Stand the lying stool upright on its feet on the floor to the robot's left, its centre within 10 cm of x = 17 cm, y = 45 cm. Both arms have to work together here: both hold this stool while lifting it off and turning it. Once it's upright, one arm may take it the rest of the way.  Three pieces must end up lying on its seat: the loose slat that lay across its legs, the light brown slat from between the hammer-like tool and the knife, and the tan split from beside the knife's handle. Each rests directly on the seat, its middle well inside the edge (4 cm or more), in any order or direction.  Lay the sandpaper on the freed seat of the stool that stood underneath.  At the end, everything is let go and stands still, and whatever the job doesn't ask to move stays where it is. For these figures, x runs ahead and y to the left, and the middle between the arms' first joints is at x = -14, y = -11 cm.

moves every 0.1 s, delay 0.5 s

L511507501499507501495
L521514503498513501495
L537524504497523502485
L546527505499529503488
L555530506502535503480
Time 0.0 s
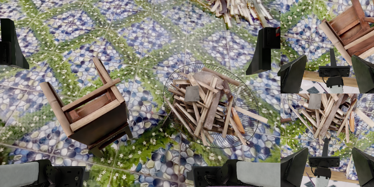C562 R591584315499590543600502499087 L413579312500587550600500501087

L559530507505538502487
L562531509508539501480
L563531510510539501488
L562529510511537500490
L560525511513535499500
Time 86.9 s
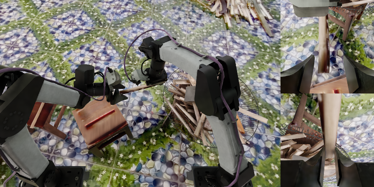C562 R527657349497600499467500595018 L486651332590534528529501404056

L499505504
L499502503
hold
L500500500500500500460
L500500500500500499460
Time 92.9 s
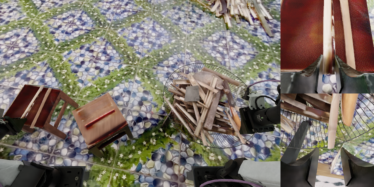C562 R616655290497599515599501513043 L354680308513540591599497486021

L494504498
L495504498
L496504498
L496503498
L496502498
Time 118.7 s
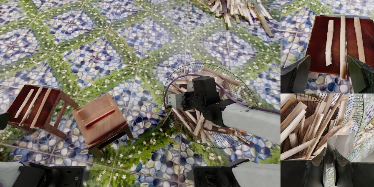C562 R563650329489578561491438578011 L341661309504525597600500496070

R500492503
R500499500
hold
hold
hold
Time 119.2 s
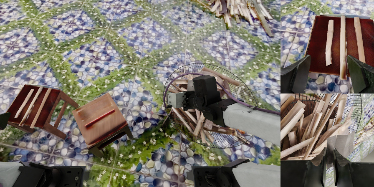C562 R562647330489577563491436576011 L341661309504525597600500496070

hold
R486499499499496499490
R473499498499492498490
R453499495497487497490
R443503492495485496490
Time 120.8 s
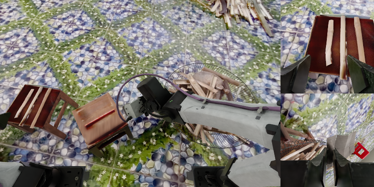C562 R507644323470581550456442568011 L341661309504525597600500496070

R436534481499494498490
R441537481500495500490
R444539483501495501490
R455543485501496501490
R461543488501497503490
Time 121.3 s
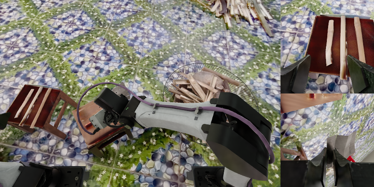C562 R474648315464581546447442562011 L340661309504525597600500496070

R478545494
R491545498
R501544498
R507545496
R513548492
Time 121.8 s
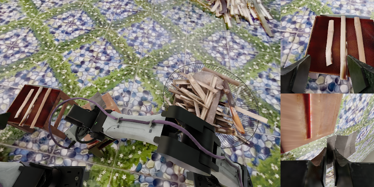C562 R451658307458580543444440557011 L340661309504525597600500496070

R515549489
R514544489
R513539490
R512533492
R512531494
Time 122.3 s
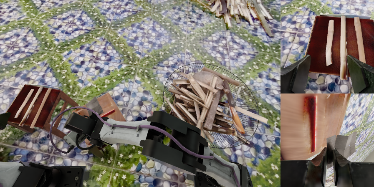C562 R449668305455578543446438556011 L340661309504525597600500496070

R511528496
R509525498
R509524499500500497516
R510525498500500497516
R510525498500500497514
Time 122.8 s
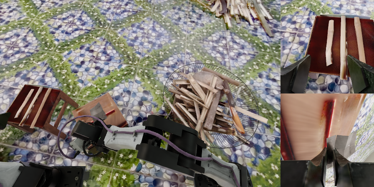C562 R452674302455578543446437556011 L340661309504525597600500496070

R510525498500500497500
R510523498500500496500
R507515499
R502504500
R498497500
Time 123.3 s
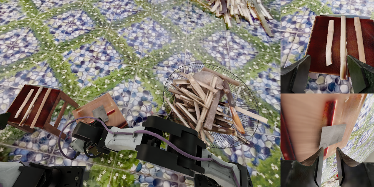C562 R452675302454577544447436556026 L340661309504525597600500496070

R498497500
R502492497
R505487495
R509478491
R511468488
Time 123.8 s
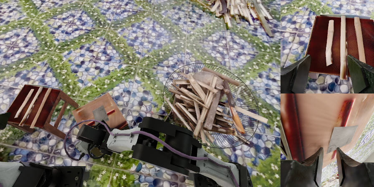C562 R455681301457579544445439556026 L340661309504525597600500496070

R512458485
R511448485
R512442485499501503540
R516442484499502502540
R514457489499502501528
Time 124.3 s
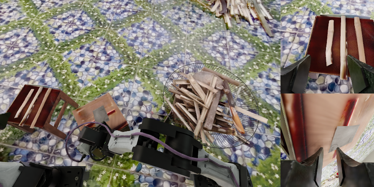C562 R458681299458579544443439555026 L340661309504525597600500496070

R511472494499502500505
R509485499
R509489500
R507488500
R505487501
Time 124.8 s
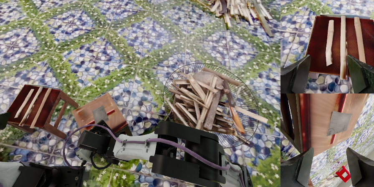C562 R462666292455578543444437555066 L340661309504525597600500496070

R504486501
R502488501
R501492501
hold
R502503501
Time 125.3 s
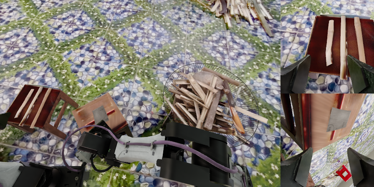C562 R463665292457579543444439556069 L340661309504525597600500496070

R501503501
R500502501
R500502501
R500502500
R500502500
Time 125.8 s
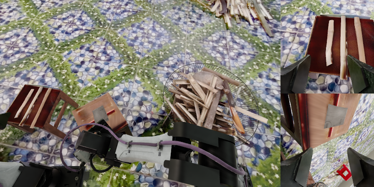C562 R464661292456579543445438556069 L340661309504525597600500496070

R500502500
hold
hold
hold
hold
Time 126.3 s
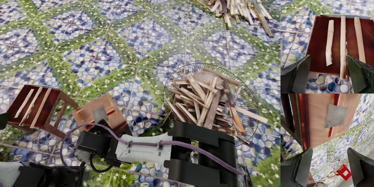C562 R464661292456579543445438556069 L340661309504525597600500496070

hold
hold
hold
hold
hold
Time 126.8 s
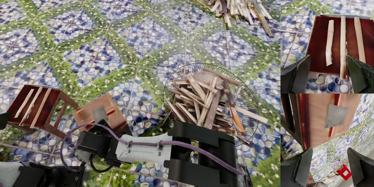C562 R464662292456579543445438556069 L340661309504525597600500496070

hold
hold
hold
hold
hold
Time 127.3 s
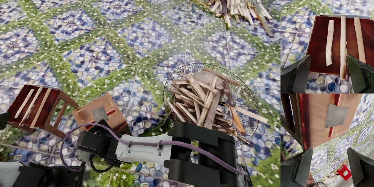C562 R464662292456579543445438556069 L340661309504525597600500496070

done
